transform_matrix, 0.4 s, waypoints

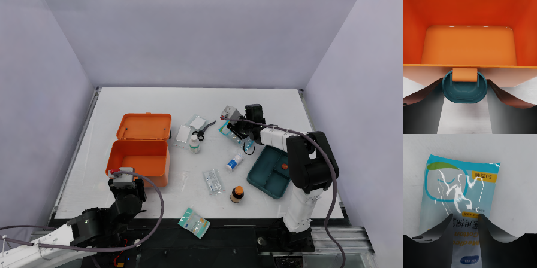R 473 -178 38, 64 39 -66, 73 -57 37, 26. L 185 233 107, 94 1 -33, 1 -100 0, 49. Camera -96 9 839, 56 -2 -83, -2 -100 2
right matrix: 0.230 0.729 0.645 0.473 0.720 -0.573 0.392 -0.178 0.655 0.374 -0.657 0.038; gripper: 0.026
left matrix: 0.331 0.006 0.944 0.185 0.002 -1.000 0.005 0.233 0.944 0.000 -0.331 0.107; gripper: 0.049

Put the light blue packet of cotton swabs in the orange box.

right matrix: 0.441 0.794 0.419 0.476 0.629 -0.606 0.486 -0.191 0.640 0.049 -0.767 0.013; gripper: 0.022
left matrix: 0.347 -0.008 0.938 0.184 -0.009 -1.000 -0.005 0.232 0.938 -0.007 -0.347 0.105; gripper: 0.005
